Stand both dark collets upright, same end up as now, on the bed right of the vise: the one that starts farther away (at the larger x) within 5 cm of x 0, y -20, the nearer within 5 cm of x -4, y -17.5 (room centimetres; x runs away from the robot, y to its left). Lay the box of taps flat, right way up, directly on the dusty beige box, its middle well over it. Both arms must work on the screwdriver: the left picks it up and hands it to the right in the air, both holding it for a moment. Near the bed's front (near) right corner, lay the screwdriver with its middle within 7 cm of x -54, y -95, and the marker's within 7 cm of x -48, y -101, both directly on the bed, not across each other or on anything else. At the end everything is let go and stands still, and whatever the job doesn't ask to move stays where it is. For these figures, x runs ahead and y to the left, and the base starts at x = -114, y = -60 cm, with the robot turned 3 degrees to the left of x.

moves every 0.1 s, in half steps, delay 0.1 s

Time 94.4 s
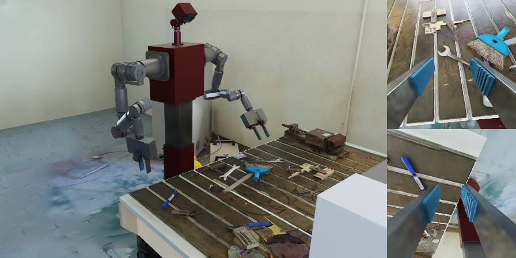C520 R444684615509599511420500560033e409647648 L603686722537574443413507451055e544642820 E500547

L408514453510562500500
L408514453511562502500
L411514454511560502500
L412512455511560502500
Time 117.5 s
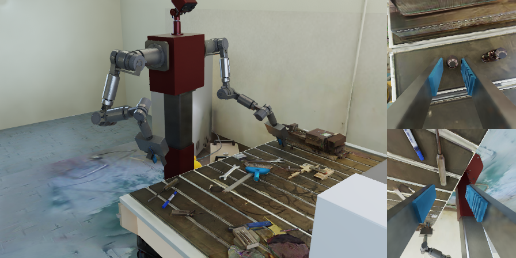C520 R460681630523590537415500553046e391626635 L645713762544586524548500412033e557630772 E500547

hold
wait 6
L495472496
L491442494
L476418495
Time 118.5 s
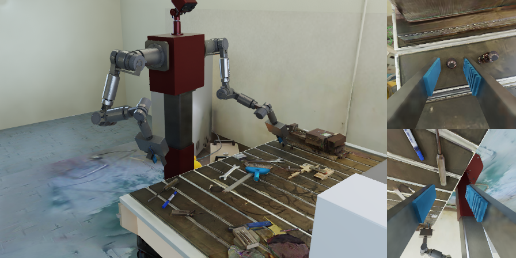C520 R460681630523590537415500553046e391626635 L646708761545586524548500412036e555630772 E500547

L469396496
L446402505e463512510
L430412510e460514523
L436430511
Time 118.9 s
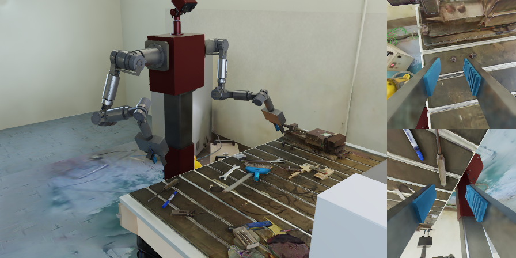C520 R460681630523590537415500553046e391626635 L637687761545586524548499412036e547632771 E500547

L447448510
L472472503
L493496500e508502514
Le512502516
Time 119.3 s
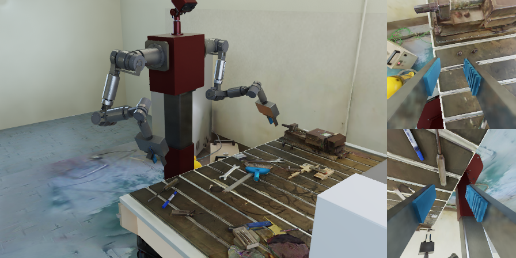C520 R460681630523590537415500553046e391626635 L628678762545586524548499412036e541633773 E500547

hold
hold
hold
hold
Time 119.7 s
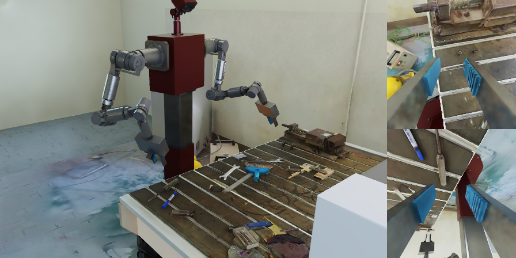C520 R460681630523590537415500553046e391626635 L628678762545586524547500412036e542634774 E500547

hold
hold
hold
hold
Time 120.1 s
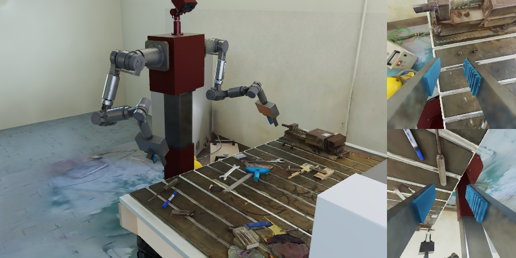C520 R460681630523590537415500553046e391626635 L628678762545586524547500412036e542634774 E500547

hold
hold
hold
hold
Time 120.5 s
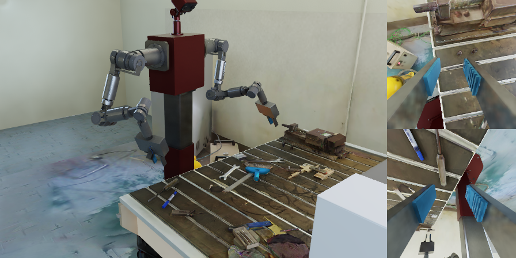C520 R460681630523590537415500553046e391626635 L628678762545586524548500412036e542634774 E500547

hold
hold
hold
hold
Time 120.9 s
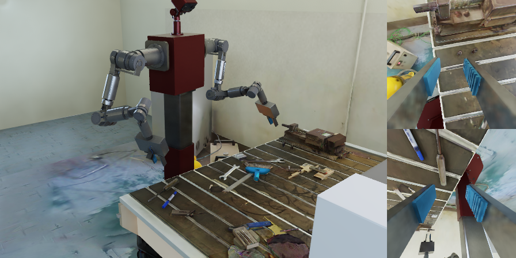C520 R460681630523590537415500553046e391626635 L628678762545586524548500412036e542634774 E500547

done
